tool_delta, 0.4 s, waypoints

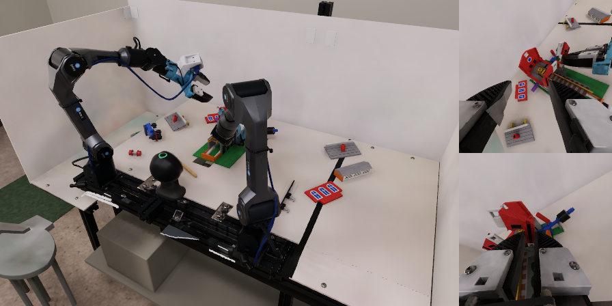R 56 588 1044, 30 33 89, 74 50 -44, 16. L -83 489 1112, 73 59 35, 16 35 -92, 69. Camera 840, 0 57 82, 100 0 0

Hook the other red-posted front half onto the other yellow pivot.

R495498501500500499484 L500500500500500500501
